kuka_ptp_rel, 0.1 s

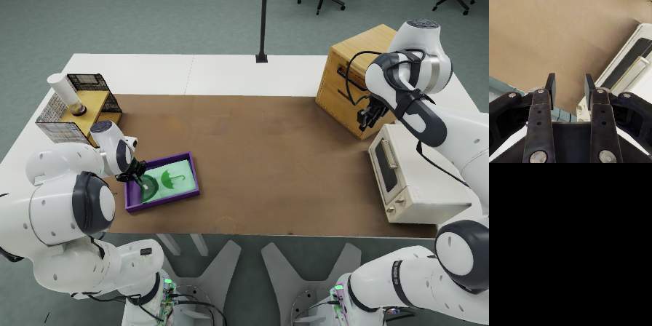R joints 20 -19 -16 -113 -5 93 -24, 453 -376 338, 0 0 -100, 51 -86 0, 33. L joints 18 -10 -7 -153 -3 141 -21, 398 499 40, 0 0 -100, 61 -79 0, 12. Camera -165 16 1008, 56 2 -83, 3 -100 -1

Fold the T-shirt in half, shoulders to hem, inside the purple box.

L: PTP_REL {A1 -0.05, A2 0.01, A3 0.00, A4 0.00, A5 0.00, A6 0.03, A7 -0.02}
L: GRIP(0.0)
